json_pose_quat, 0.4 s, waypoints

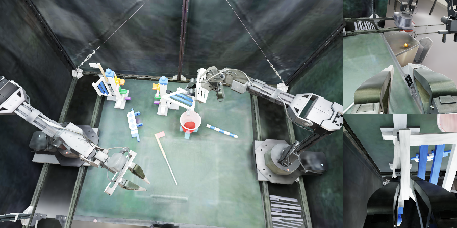R 245 -27 200, 11 57 -82, -99 8 -8, 12. L -177 93 275, -39 -88 -28, -92 34 21, 22. Camera -229 14 984, 42 2 -91, 8 -100 1
{"right": {"position": [0.245, -0.027, 0.200], "rotation": [0.246, -0.657, 0.691, 0.176], "gripper": 0.012}, "left": {"position": [-0.177, 0.093, 0.275], "rotation": [0.535, 0.505, -0.621, 0.270], "gripper": 0.022}}

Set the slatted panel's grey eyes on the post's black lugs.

{"right": {"position": [0.157, 0.081, 0.241], "rotation": [0.413, -0.557, 0.650, 0.309], "gripper": 0.000}, "left": {"position": [-0.143, 0.057, 0.310], "rotation": [0.592, 0.529, -0.447, 0.412], "gripper": 0.021}}
